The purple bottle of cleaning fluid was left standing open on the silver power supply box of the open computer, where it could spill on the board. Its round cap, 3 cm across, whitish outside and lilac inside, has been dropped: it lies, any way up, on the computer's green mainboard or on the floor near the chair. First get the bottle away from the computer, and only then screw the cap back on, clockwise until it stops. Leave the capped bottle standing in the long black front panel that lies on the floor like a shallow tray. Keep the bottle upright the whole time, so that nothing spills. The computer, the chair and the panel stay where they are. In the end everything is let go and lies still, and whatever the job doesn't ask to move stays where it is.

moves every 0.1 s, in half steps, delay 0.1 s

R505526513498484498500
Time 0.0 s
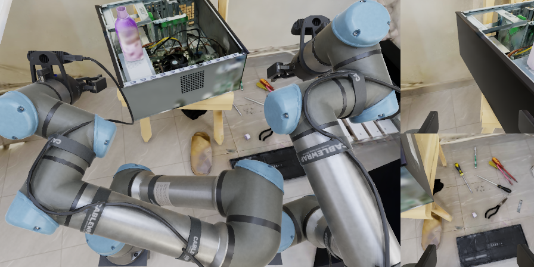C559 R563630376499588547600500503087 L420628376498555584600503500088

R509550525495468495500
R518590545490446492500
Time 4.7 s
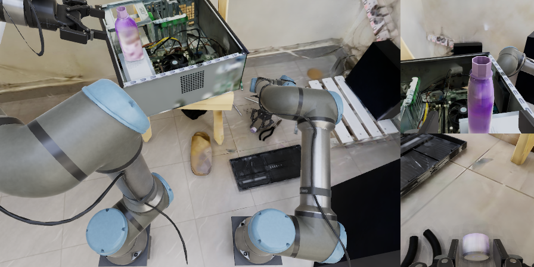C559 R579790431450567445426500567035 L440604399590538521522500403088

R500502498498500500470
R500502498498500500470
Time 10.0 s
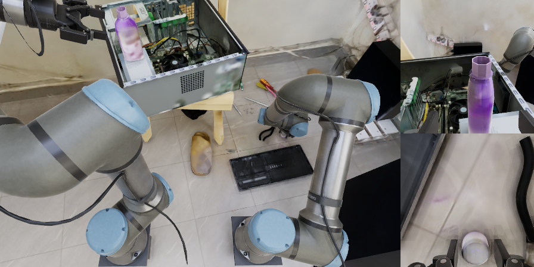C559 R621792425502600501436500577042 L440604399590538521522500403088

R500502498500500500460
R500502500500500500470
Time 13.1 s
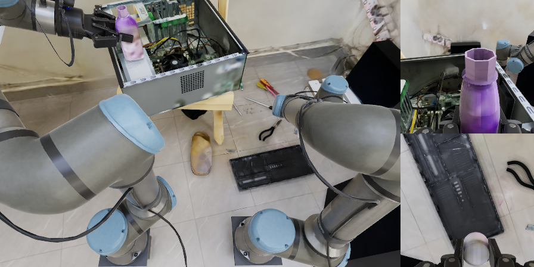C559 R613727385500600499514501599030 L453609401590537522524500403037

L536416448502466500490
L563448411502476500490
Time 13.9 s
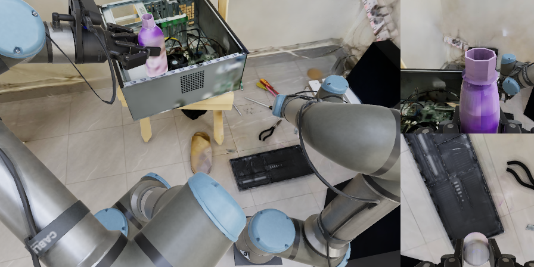C559 R613727385500600499514501599030 L476599370582538543547501412037

L599582453
L581582479
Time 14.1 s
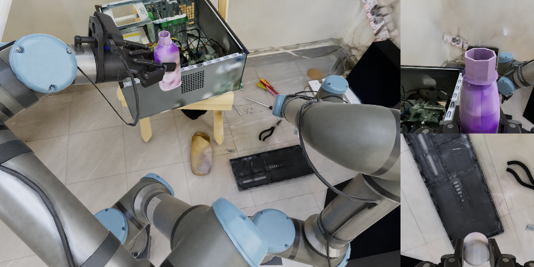C559 R613727385500600499514501599030 L485606365581538545549501413037

L563570491
L547562502
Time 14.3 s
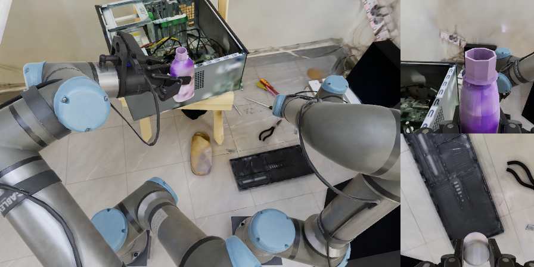C559 R613727385500600499514501599030 L493613363581538546549501413037

L547562502
L546558503
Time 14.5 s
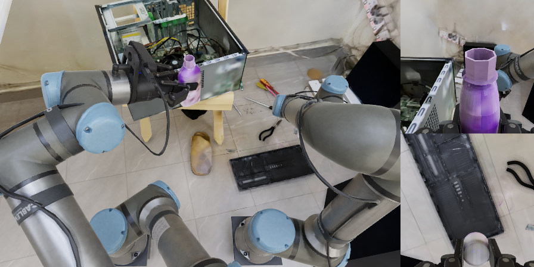C559 R613727385500600499514501599030 L497619363581538546549501413037

L544554503
L540552504
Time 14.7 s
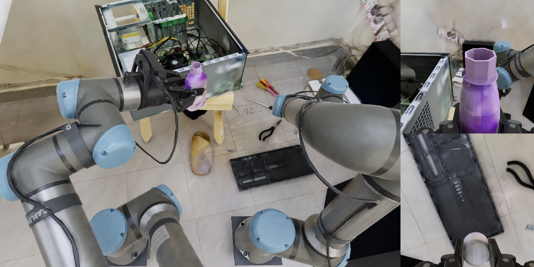C559 R613727385500600499514501599030 L501624363581538546549501413037

L540554504
L540556506
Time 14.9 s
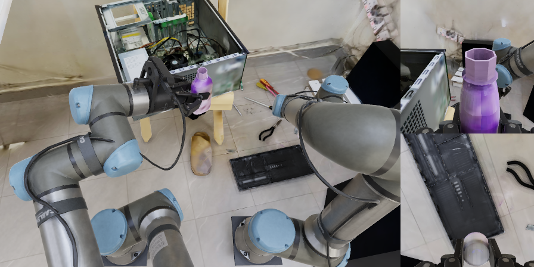C559 R613727385500600499514501599030 L505629363581538546549501413037

L542558506
L542558506
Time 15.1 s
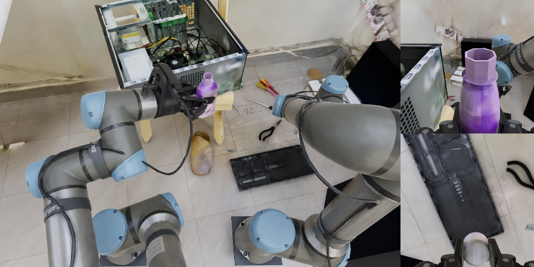C559 R613727385500600499514501599030 L508634364581538546549501413037

L542560506
L546564507
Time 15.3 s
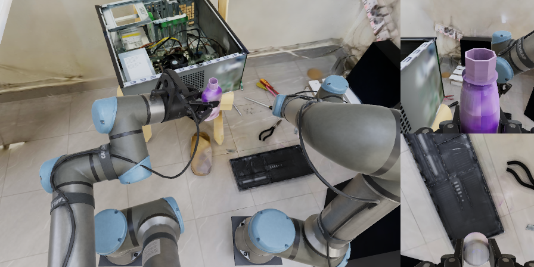C559 R613727385500600499514501599030 L512639364581538546549501413037

L548566506
L553572507
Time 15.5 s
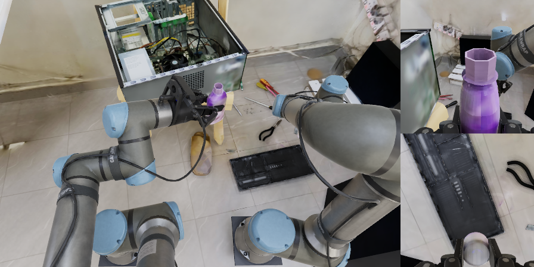C559 R613727385500600499514501599030 L516645365581537546549501413037

L555574507
L559580510
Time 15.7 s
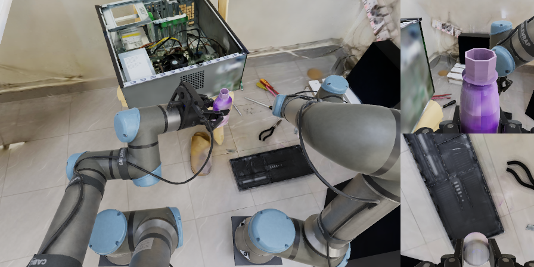C559 R613727385500600499514501599030 L521651365581537546549501413037

L563582509
L570592512
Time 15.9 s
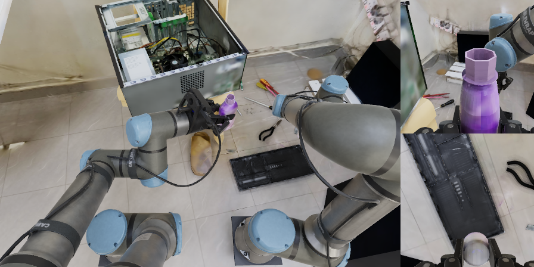C559 R613727385500600499514501599030 L526658366581537546549501413037

L576598511
L582608514
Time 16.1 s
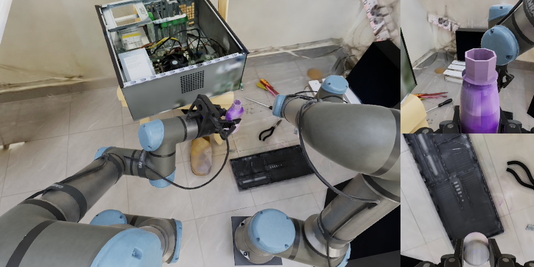C559 R613727385500600499514501599030 L533666367581537546549501413037

L587610517
L590614518
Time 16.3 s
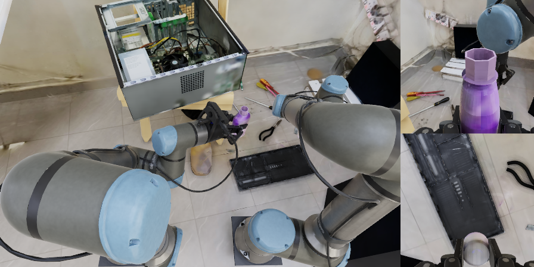C559 R613727385500600499514501599030 L540676368581538546549501413037

L589612516500498500490
L589612516
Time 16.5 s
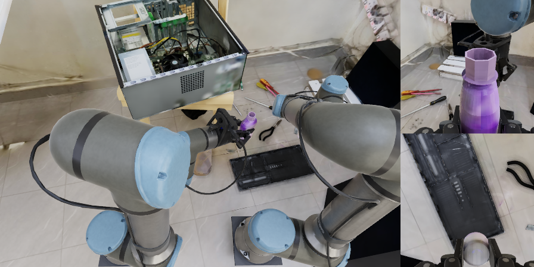C559 R613727385500600499514501599030 L548686370581538546549501413037

L592610518
L592610520
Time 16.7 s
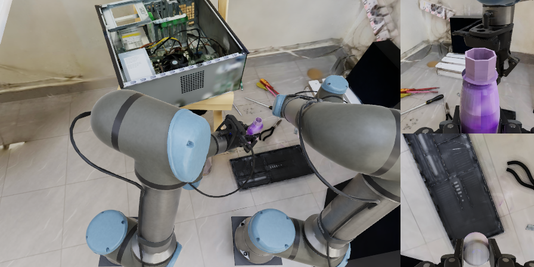C559 R613727385500600499514501599030 L556696371580537546550501413037

L592612518500498500490
L591612516
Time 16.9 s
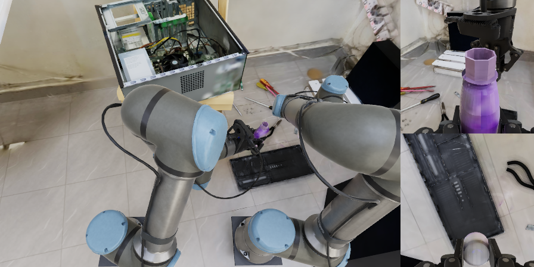C559 R613727385500600499514501599030 L565706373580537546550501413037

L591612516
L592612518
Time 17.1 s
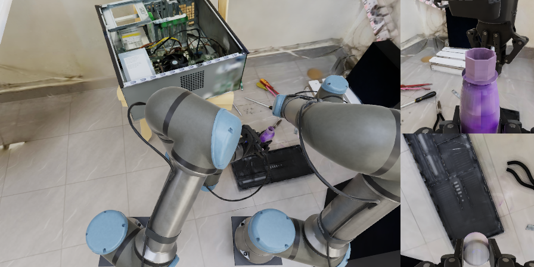C559 R613727385500600499514501599030 L573716374580537547550501414037

L592612518
L592612518500498500490
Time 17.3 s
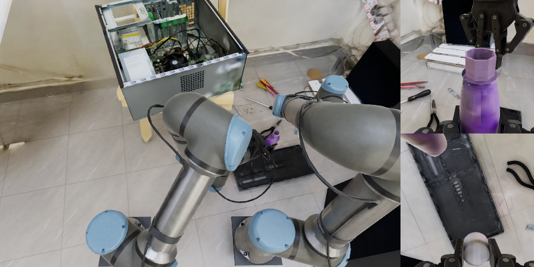C559 R613727385500600499514501599030 L581726376580537547550501414037

L592612518
L589614516
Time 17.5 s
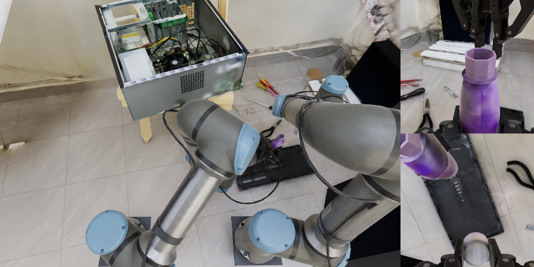C559 R613727385500600499514501599030 L589735378580537548551501414037

L589612516
L585610515
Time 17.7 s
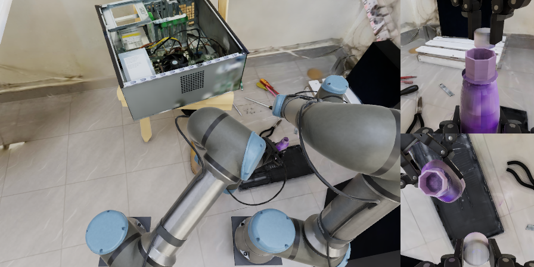C559 R613727385500600499514501599030 L598745379580537548551501414037

L579606514498498500490
R492524491500496500490 L551590510
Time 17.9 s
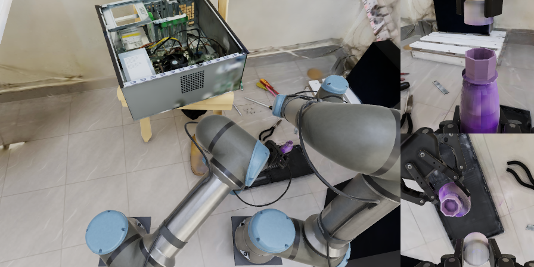C559 R613727385500600499514501599030 L605755381579537548551501414037

R484548483500492500490 L529574504
R476572474500488500490 L506564501
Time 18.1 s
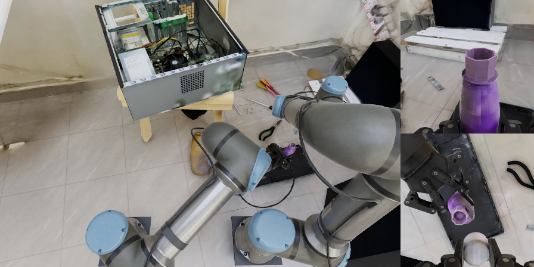C559 R613729385500600500513500599030 L610763381579538548552500415037

R476576472500488500490 L504562499
R484572481500492500490 L500540500
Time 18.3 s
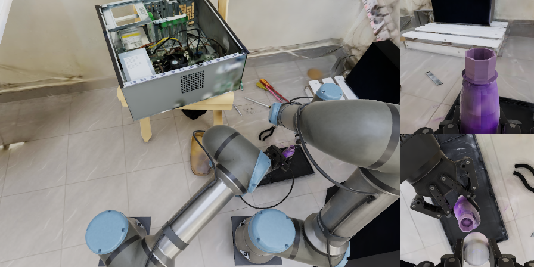C559 R611735383500600500510500600030 L611768381579538548552500415037

R492562489 L500518502
R498536498
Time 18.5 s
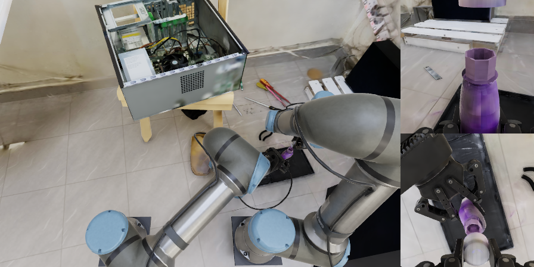C559 R609742381500600500507500600030 L611771381579538548552500415037

R498516498
hold
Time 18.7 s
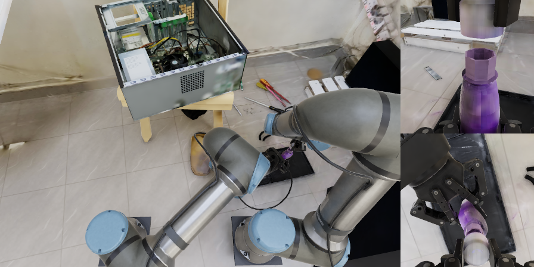C559 R609745381500600500507500600030 L611771381579538548552500415037

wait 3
R500506498500496500490
R498514498500490500490
R498514500500490500490
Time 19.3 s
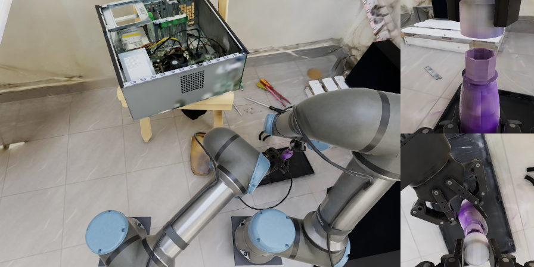C559 R609746381500600500506500600030 L611772382579538548552500415037

R498514500500492500490
R500512500
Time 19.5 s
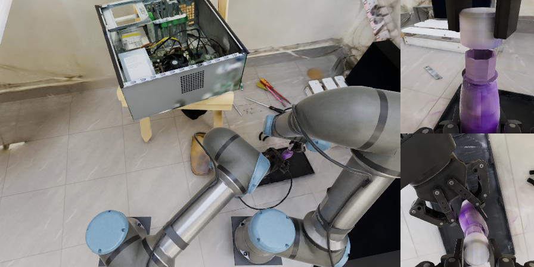C559 R609747381500600500503500600030 L611772382579538548552500415037

R500514500500494500490
R500508500
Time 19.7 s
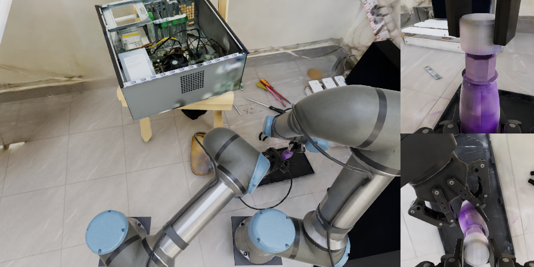C559 R609748381500600500501500600030 L611772382579538548552500415037

R500508500
R500508500
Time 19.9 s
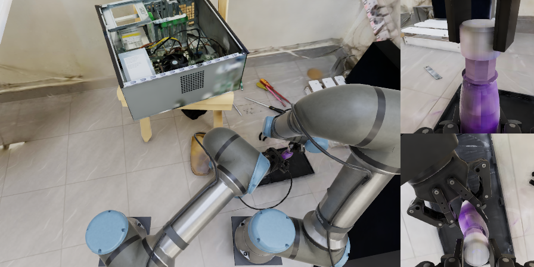C559 R609749381500600500500500600030 L611772382579538548552500415037

R500510500
R500508500
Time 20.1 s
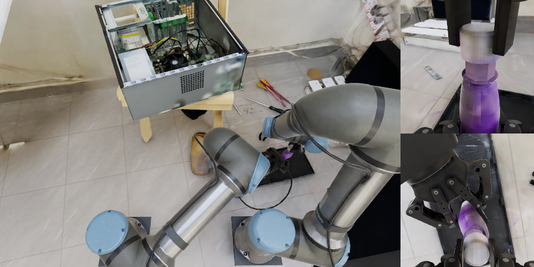C559 R609750381500600500500500600030 L611772382579538548552500415037

R500506500
R500506500
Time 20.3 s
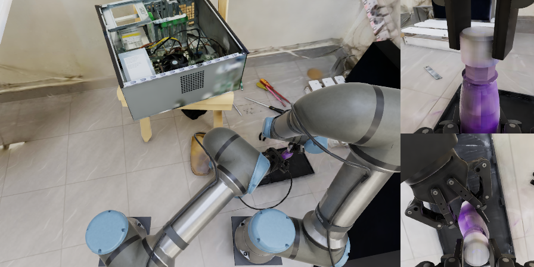C559 R609750381500600500500500600030 L611772382579538548552500415037

R500506500
R500506500
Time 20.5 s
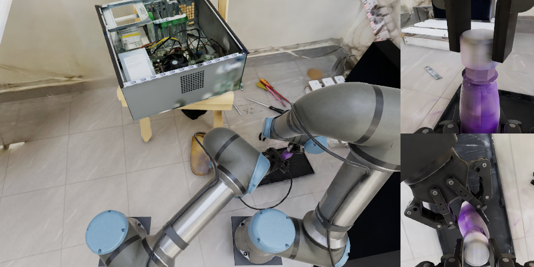C559 R609751381500600500500500600030 L611772382579538548552500415037

R500506500
R500506500
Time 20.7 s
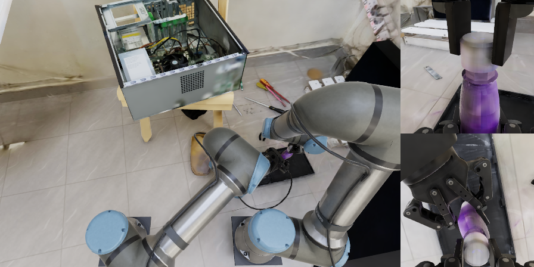C559 R609752381500600500500500600030 L611772382579538548552500415037

R500506500
R500504500500508500490
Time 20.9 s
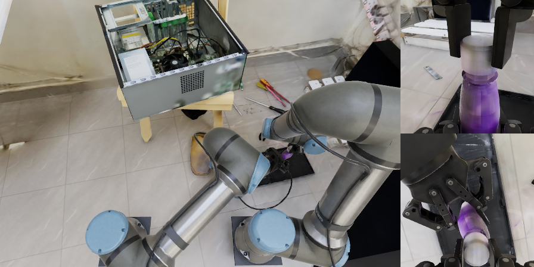C559 R609752381500600500500500600030 L611772382579538548552500415037

R500504500500514500490
R500504500500518500490
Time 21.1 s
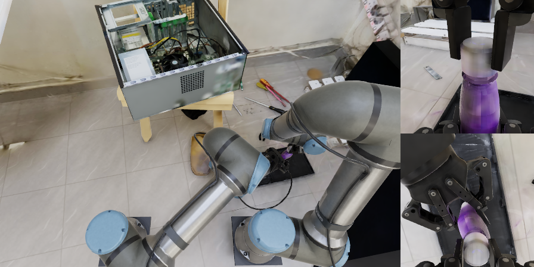C559 R609752381500600500502500600030 L611772382579538548552500415037

R500506500500524500490
R500506500500534500490
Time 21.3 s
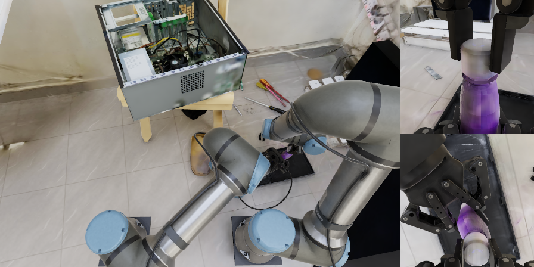C559 R609753381500600500508500600030 L611772381579538548552500415037

R500504500500540500490
R502504500500540500490
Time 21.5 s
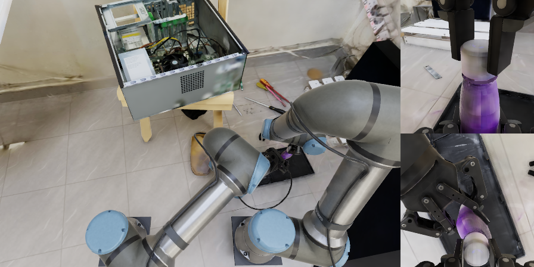C559 R609753381500600500519500598030 L611772381579538548552500415037

R502502500500540500490
R502502502500542500490
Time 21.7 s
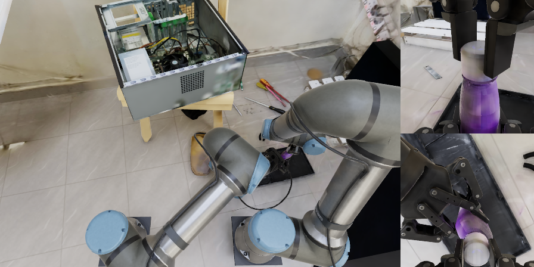C559 R609754381500600500531500595030 L611772381579538548552500415037

R500500500500570500490
R500500502500596500490
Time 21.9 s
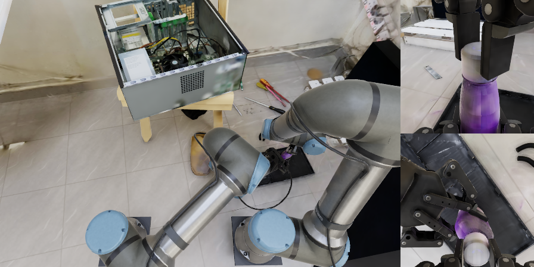C559 R609754381500600500545500589030 L611772381579538548552500415037

R500500500500622500490
R502500502500624500490
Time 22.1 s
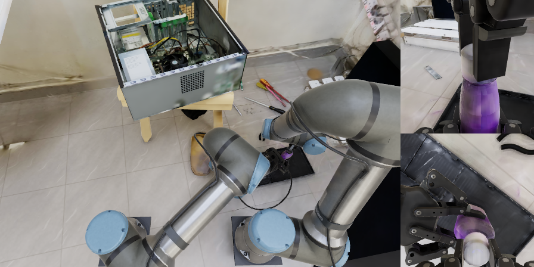C559 R608754381500600500571500571030 L611772381579538548552500415037

R502500500500626500490
R502498500500622500490
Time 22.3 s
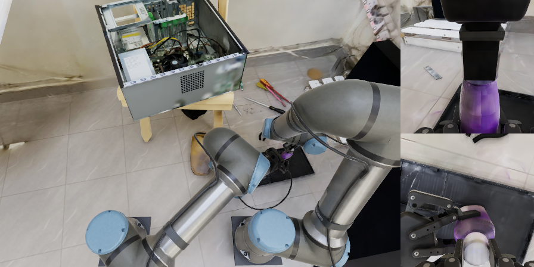C559 R608754381500600500593500538030 L611772381579538548552500415037

R500498500500610500490
R500498500500598500490
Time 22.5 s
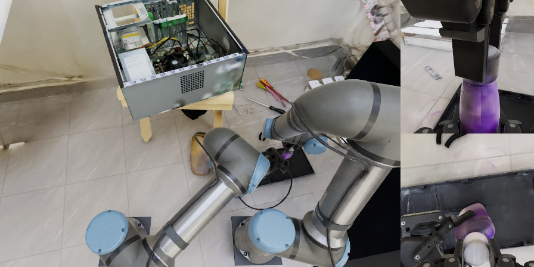C559 R608754381500600500600500501030 L611772381579538548552500415037

R500498502500558500518
R502498502502526500517
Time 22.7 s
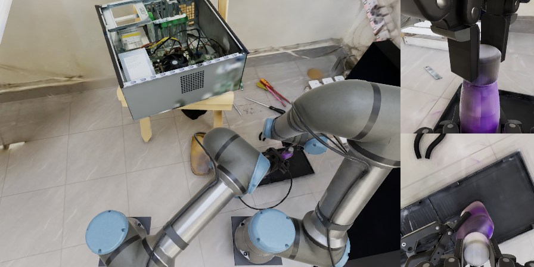C559 R608754381500600499596500473031 L611772381579538548552500415037

R502498502502500500517
R502498500500500500510
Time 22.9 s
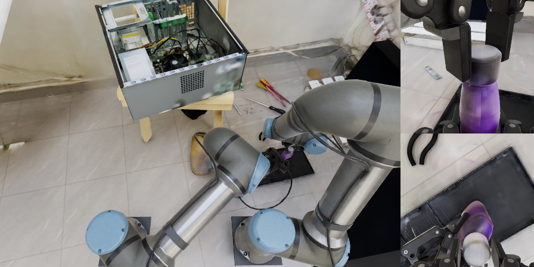C559 R608754381500600500594500467043 L611772382579538548552500415037

hold
hold
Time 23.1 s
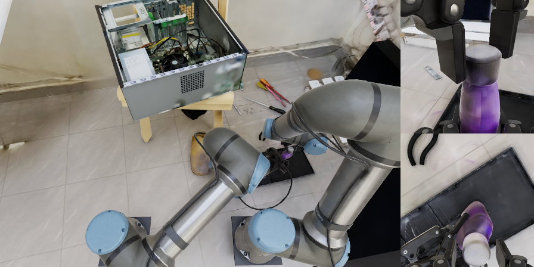C559 R608754381500600500595500467047 L611772382579538548552500415037

hold
hold
